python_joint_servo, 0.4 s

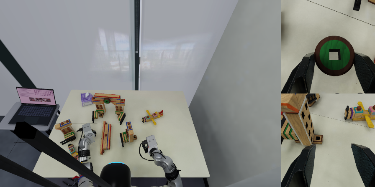R joints -24 -45 -13 -37 85 70 -31, 311 -139 150, 83 31 -47, 34 -94 -1, 49. L joints -55 31 9 26 -48 67 40, 418 266 61, 63 29 -72, 41 -91 -2, 51. Camera -62 -68 1000, 68 -4 -73, -3 -100 2
right.servo_j([-0.417, -0.789, -0.221, -0.652, 1.486, 1.226, -0.545])
right.gripper.move(0.049)
left.servo_j([-0.969, 0.544, 0.159, 0.458, -0.844, 1.165, 0.706])
left.gripper.move(0.051)

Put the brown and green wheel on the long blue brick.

left.servo_j([-0.950, 0.440, 0.143, 0.235, -0.944, 1.338, 0.782])
left.gripper.move(0.010)
